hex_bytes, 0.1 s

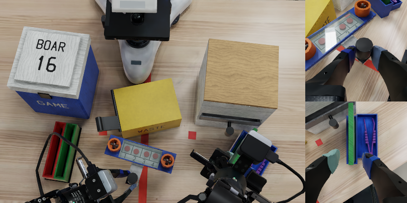R 167 745 131, 33 81 49, 82 0 -57, 33. L -46 804 106, 80 44 41, 45 0 -89, 23. Camera 903, 0 94 33, 100 0 0

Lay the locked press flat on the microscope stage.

800800800800800800A868E977E7BB85A8047D9FFF
